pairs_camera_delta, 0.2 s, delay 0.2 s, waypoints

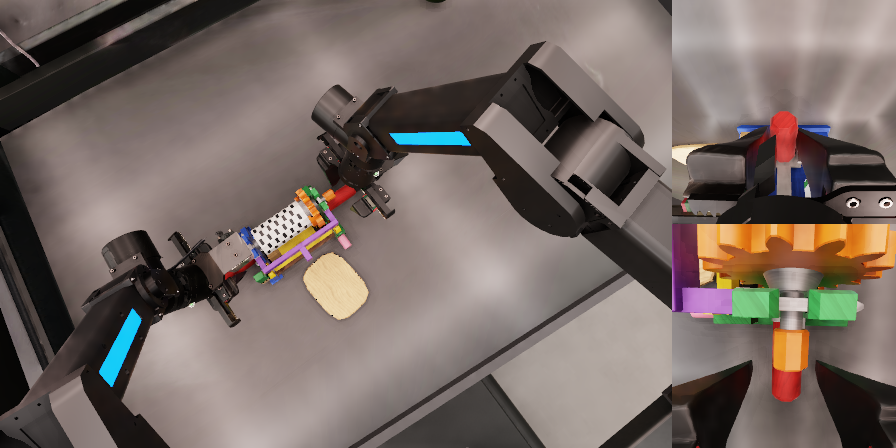R 14 -51 755, -20 35 92, -61 -78 16, 53. L -172 76 733, 41 -13 90, -59 -80 15, 22. Camera 767, -1 -19 -98

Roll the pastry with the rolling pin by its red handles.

R: position x=+15 y=-18 z=-37 rotation rx=+0.1 ry=-0.4 rz=+0.2 grip=-14 | L: position x=+0 y=+0 z=+0 grip=-22
